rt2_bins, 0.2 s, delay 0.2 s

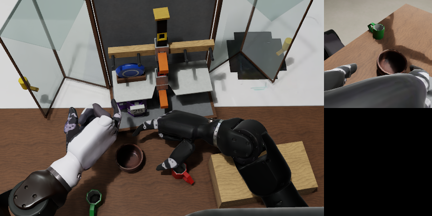R 405 84 65, -51 70 -50, 78 62 8, 79, tips -26 74 166, -26 170 168, -36 102 114, -47 103 106, -63 105 95. L 459 198 165, 92 32 -22, 31 -95 -8, 69, tips 14 93 156, 12 178 152, 27 113 100, 43 111 100, 65 111 101. Camera 97 54 858, 46 0 -89, 1 -100 0

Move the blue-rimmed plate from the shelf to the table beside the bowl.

0 129 107 134 127 129 129 12 128 128 128 128 128 128 128 128 128 128 128 128 128 128 128 140 117 125 140 121 122 35 128 128 128 128 128 128 128 128 128 128 128 128 128 128 128
